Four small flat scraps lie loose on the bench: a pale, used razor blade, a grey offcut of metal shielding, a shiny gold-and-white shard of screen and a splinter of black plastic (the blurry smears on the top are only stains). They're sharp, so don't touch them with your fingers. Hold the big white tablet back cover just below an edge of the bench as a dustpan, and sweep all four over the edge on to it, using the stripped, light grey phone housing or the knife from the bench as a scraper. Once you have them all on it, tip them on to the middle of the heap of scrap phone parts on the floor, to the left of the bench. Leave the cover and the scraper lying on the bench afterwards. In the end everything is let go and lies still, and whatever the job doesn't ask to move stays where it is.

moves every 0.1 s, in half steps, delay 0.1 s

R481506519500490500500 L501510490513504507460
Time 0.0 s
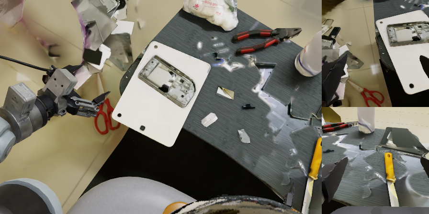C575 R590706261533528590594499466092e537652115 L469705326555559560573502432092e394649195

R461510537497480499500 L501518481526508513460
R440516558496468500500e579540507 L504532466534512520460
R429518571497462499500e596554518 L504540461541516525476
R426518577496458497500 L506546453541516525489
R425520575495458498500 L503548455543514524500
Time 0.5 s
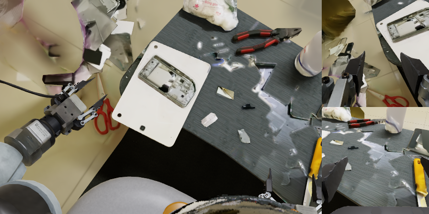C575 R575710276507531595600498494092e552662119 L470711319552545572559542431044e398644188

R428518576497460499500 L503548455543514524500e510492485
R426520577497460499500 L501552456544516526500e503500496
R426520577496458497500 L505550454545518528500
R426518577496458497500 L501552456544514526500
R428520576497460499500 L500550459544514526500e504530511
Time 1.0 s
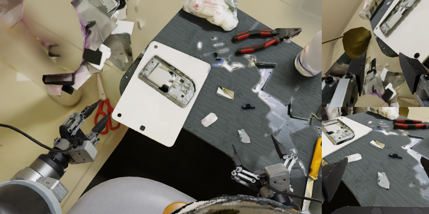C575 R555715295472535589595497531092e572679138 L472720309556523580534581452043e402646185

R428522576497460499500 L500550459544514526500e485530531
R429524575495460498500 L504548461541516525500
R428522578495460498500 L504548466538514525500
R427524579496464497500 L511544483538512523500
R426528577496466497500 L521544493534512520500e492552548
